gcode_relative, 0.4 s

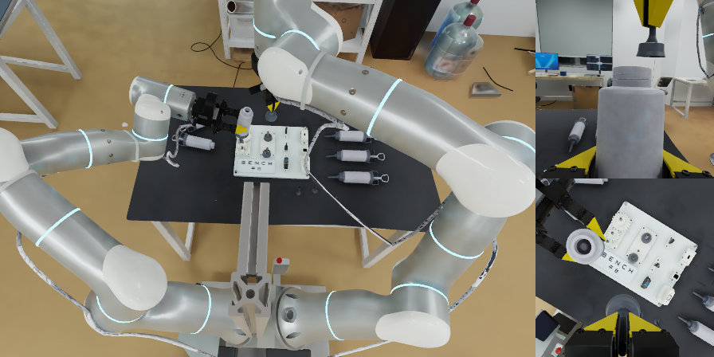R 524 14 373, 0 0 -100, 51 -86 0, 6. L 560 102 245, -12 -97 -20, -99 12 0, 43. Camera -95 20 1034, 49 0 -87, 4 -100 3

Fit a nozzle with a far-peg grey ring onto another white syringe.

T1 G91 G1 X11.6 Y16.2 Z10.0 A0.0 B0.0 C0.0 S0.0
T2 G91 G1 X3.3 Y-22.7 Z-0.4 A-5.6 B0.8 C-1.2 S27.9
